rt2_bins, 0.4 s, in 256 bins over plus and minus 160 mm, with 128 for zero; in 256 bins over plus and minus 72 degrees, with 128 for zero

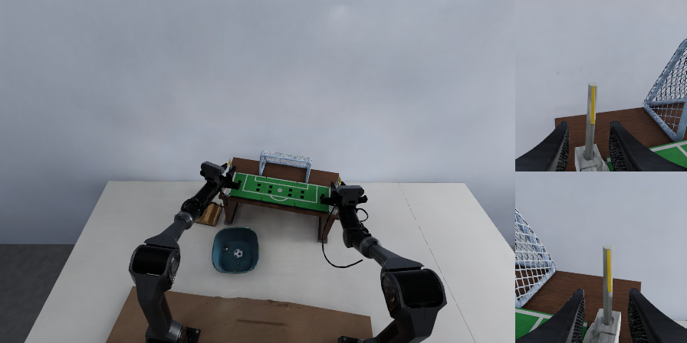R 495 -234 271, 99 11 -13, 11 -99 -1, 29. L 548 180 274, 92 -37 -11, -37 -93 -1, 30. Camera -93 33 987, 66 4 -75, 7 -100 1

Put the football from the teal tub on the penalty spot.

0 82 106 140 124 132 119 78 74 136 132 131 133 131 179
